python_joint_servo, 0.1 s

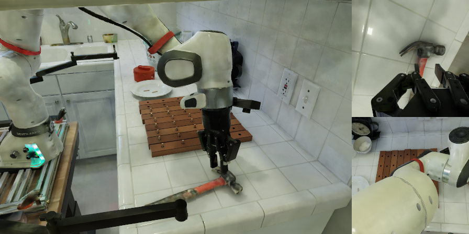R joints -6 26 -26 -110 -5 143 134, 562 -369 63, 3 -29 -96, 35 -89 28, 37. Camera 344 -796 500, 19 83 -52, 97 -23 0
arm.servo_j([-0.107, 0.446, -0.446, -1.913, -0.092, 2.492, 2.344])
arm.gripper.move(0.037)

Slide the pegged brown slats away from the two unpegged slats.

arm.servo_j([-0.190, 0.412, -0.355, -1.942, -0.192, 2.499, 1.776])
arm.gripper.move(0.036)
